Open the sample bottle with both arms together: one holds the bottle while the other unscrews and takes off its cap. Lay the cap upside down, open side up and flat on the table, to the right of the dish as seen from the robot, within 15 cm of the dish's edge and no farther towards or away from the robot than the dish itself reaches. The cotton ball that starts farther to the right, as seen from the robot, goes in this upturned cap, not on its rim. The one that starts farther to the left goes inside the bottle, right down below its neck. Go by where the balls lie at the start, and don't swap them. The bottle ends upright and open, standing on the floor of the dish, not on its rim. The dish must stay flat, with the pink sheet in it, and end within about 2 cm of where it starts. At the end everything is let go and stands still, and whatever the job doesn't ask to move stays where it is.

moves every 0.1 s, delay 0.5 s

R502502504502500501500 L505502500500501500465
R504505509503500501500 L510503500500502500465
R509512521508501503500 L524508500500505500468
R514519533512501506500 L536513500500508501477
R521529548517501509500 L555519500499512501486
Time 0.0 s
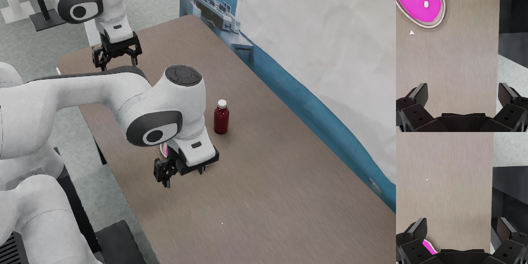C549 R492707390497600498412496452085e391618334 L439703487499600499412499453085e337618430

R527536558520501511500 L568525501499515502500
R533541566522501513500 L579529501498516502500
R537544570523501513500 L584531502498517503500
R540546571523501513500 L587532502498517503500
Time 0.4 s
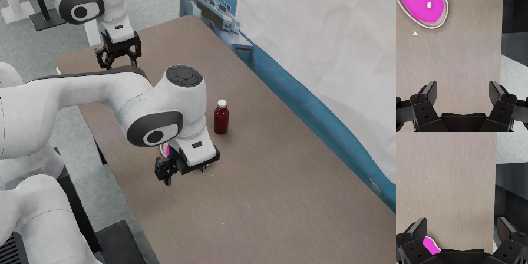C549 R493707393497600502412498453085e393617334 L442703488501600500411501454059e339617432

R541547571523501513500 L588533503498518503500
R542547572523501512500 L589533503498518502500
R543547572523501511500 L589532504498518502500
R544548572523501510500 L586531504498517502500
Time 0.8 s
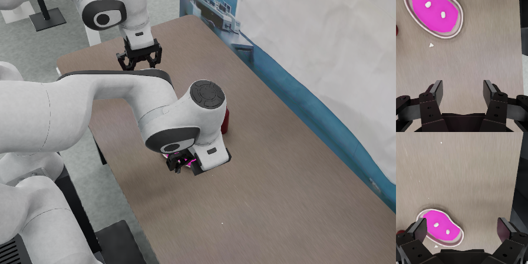C549 R498715410488596525411500455085e408613339 L459708488502600502406502467050e353612440

R543548573524501511500 L583530504498517502500
R541546571523500511500 L575528504499515502500
R540545569523500510500 L567525504499514502500
R537540561521500509500 L555521504500511502500
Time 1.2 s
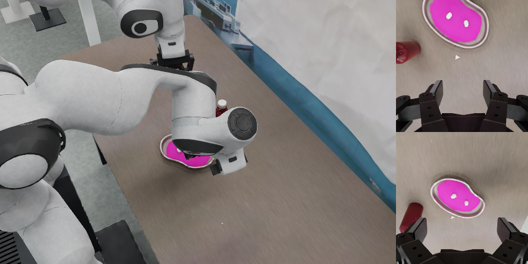C549 R506726431477584550409500458085e431611353 L483716489501600502401502484050e377611450

R533536555520500508500 L545517504500510502500
R528530545517500506500 L532513504500508502500
R524524538515500505500 L522509503500506503500
R519517529511500504500 L513506502500504503500
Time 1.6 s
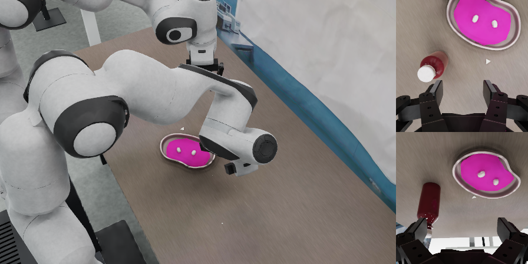C549 R516737451470566569408499460085e451619371 L505724489501600500400501499050e397617457

R515512521509500503500 L507504501500503503500
R510507514506500502500 L503503500500502503500
R507504509505500501500 L501503500500502503500
R505502505504500500500 L500503499500502502500
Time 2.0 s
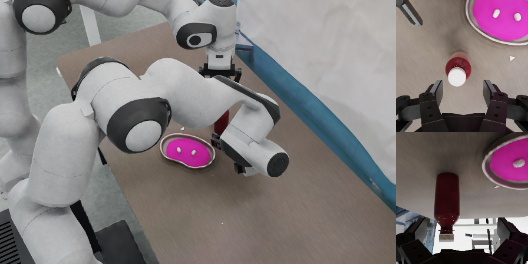C549 R523747466466551579408499461085e466631382 L517728490502600500400502507050e408622460

R503502504503499500500 L500504499500502502500
R502502503 L500504499500502502500
R502503503 L500504499500502502500
R501504502 L500504499500502502500
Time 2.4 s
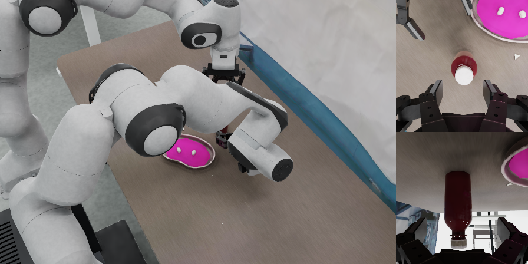C549 R526750471465545582408498462085e471637385 L520728491502600500400502508050e410624461

R501504502 L500504499500502502500
R501504502 L500504500
R501504502 L500503500
R501504502
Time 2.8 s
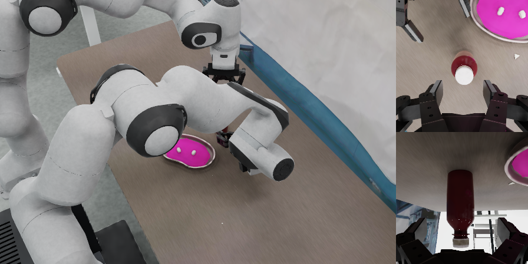C549 R527750472465544583408499462085e472638385 L520728491502600500400502508050e411624461

R501504501
R501503501
R501502501
hold
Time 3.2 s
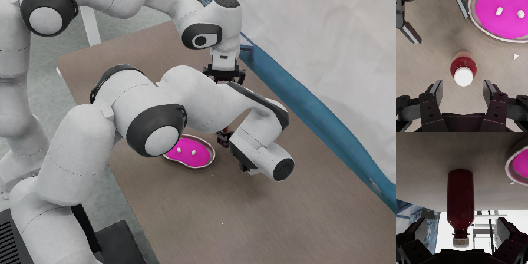C549 R527750472465544583408499462085e472638385 L520729490501600500400501510050e411624461

hold
hold
hold
hold
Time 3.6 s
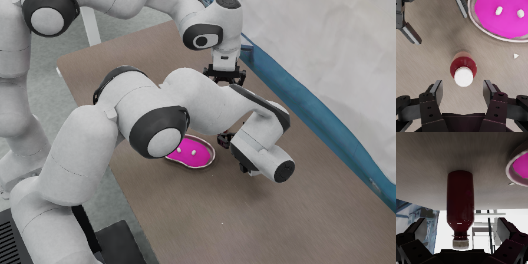C549 R527751472464543583408499461085e473639385 L520730490500600500401500510050e411625462

R499502505 L500505500
R497504509 L499511501
R494509518 L499519501
R491513525 L499526502
R490517531 L500526502
R489521535 L501524502
R490521533498501498500 L500519502
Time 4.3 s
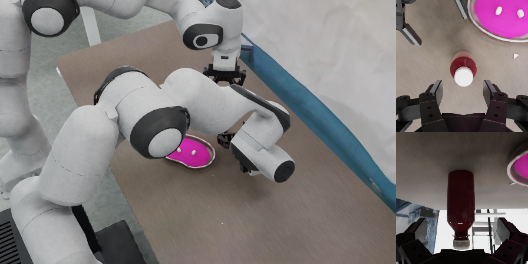C549 R527751473464542583408499461085e473639385 L520730490500600500401500510050e412625462

R492519529498501498500 L499515502
R496516522497501498500 L499511502
R498513516497501498500 L498509502
R500510512497502498500 L498507502
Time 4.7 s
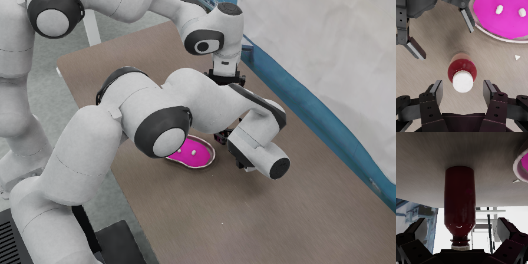C549 R524753480463540584408499460085e474642387 L520736490498600499401498510050e414627462

R501508510498502498500 L498507502
R501507508498501499500 L498505502
R500507507498501498500 L498504502
R501507506497501498500 L498504502
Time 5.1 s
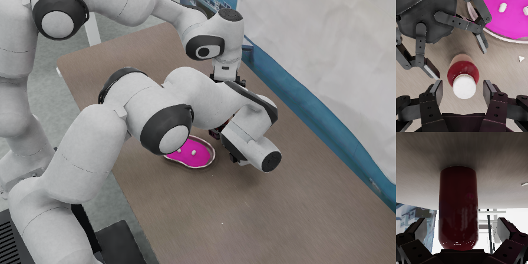C549 R520757488463540584408499460085e474645392 L520740490498600499401498511050e416628463

R500507506497501498500 L498503502
R500506505497501498500 L498503502
R501505504497501498500 L498503502
R501504503497501499500 L498503502
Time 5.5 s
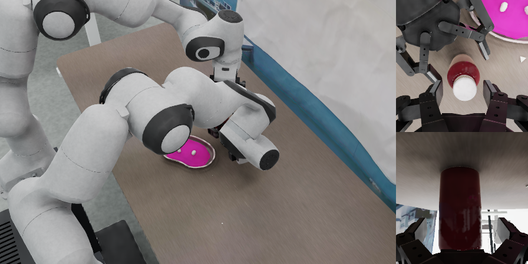C549 R520758490463540584408499460085e475647393 L520741490498600499401498511050e416629463

R502504502497501499500 L498503502
R501504502497501499500 L497503502
R501504501497501499500 L496501502
R501504501497501499500 L497499501
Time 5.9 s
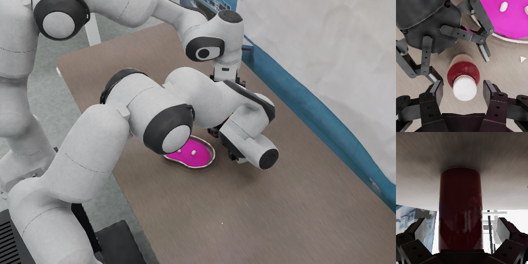C549 R519759491463540584408499460085e475647393 L520741490498600499401498511050e416629463

R501504501497501499500 L498497501
R501504501497501499500 L498497501
R501504501497501499500 L498497501
R501504501 L498497501
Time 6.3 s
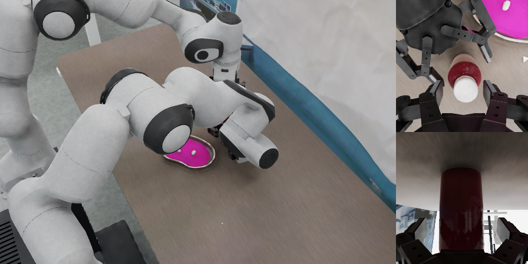C549 R520759492463540584408499460085e475647393 L520742491500600499401500511050e416629463

R500503501 L498497501
L498497501
L498497501
L497497500
